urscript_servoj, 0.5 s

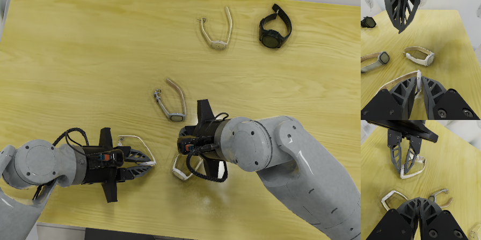R joints -81 -51 58 -130 -28 35 71, 308 -20 99, 21 53 -82, 93 14 33, 0. L joints 109 -52 -81 -120 5 18 -62, 263 63 42, 14 -76 -64, -99 -15 -5, 8. Camera 89 -16 988, 28 1 -96, 2 -100 0
servoj([-1.4135, -0.8971, 1.0134, -2.2727, -0.4870, 0.6045, 1.2464]) # right
rq_move(255) # right
servoj([1.9082, -0.8993, -1.4077, -2.0931, 0.0918, 0.3100, -1.0851]) # left
rq_move(230) # left

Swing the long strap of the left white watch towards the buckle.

servoj([-1.4993, -0.7607, 1.1510, -2.2981, -0.3522, 0.5493, 1.1915]) # right
servoj([1.8514, -0.9746, -1.3286, -2.0625, 0.1073, 0.4733, -1.0709]) # left
rq_move(255) # left
